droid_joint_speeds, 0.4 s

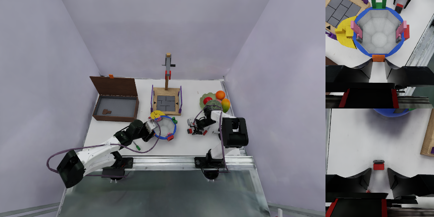R joints 0 95 46 -48 -44 -103, 227 -214 26, -10 69 -72, 99 16 2, 56. L joints -47 56 24 -5 11 9, 179 83 97, 40 -70 -58, -87 -50 0, 40. Camera -132 25 973, 50 -2 -87, -1 -100 2

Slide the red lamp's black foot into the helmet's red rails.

[0.01, 0.00, -0.01, 0.02, 0.00, 0.01, 0.39, 0.00, 0.00, 0.00, 0.00, 0.00, 0.00, 1.00]
